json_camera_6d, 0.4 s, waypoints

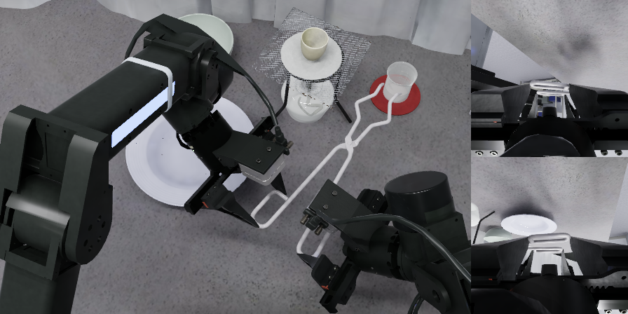R 107 107 744, -58 -1 82, -56 73 -39, 60. L 40 63 768, 60 73 32, 62 -68 40, 59. Camera 877, -4 -49 -87
{"right": {"position": [0.107, 0.107, 0.744], "rotation": [0.591, 0.686, 0.424, -0.562, 0.728, -0.394], "gripper": 0.060}, "left": {"position": [0.040, 0.063, 0.768], "rotation": [-0.511, 0.037, 0.859, 0.617, -0.680, 0.396], "gripper": 0.059}}

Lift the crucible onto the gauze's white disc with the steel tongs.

{"right": {"position": [0.113, 0.179, 0.826], "rotation": [0.520, 0.748, 0.413, -0.681, 0.654, -0.329], "gripper": 0.019}, "left": {"position": [0.058, 0.139, 0.853], "rotation": [-0.464, -0.013, 0.886, 0.677, -0.650, 0.345], "gripper": 0.018}}
